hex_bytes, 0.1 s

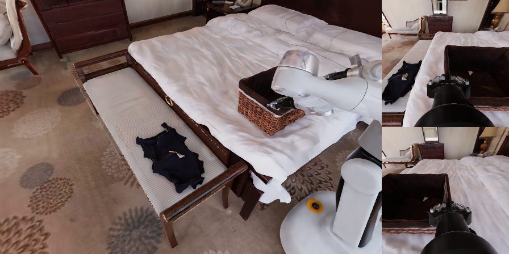R 737 687 1035, -46 62 64, 83 2 56, 15. L 397 693 824, -43 62 66, 83 -2 56, 14. Camera 884, 0 73 69, 100 0 0

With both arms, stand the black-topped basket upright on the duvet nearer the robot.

7F0804807800800800FFF7F67FC807800800800FFF
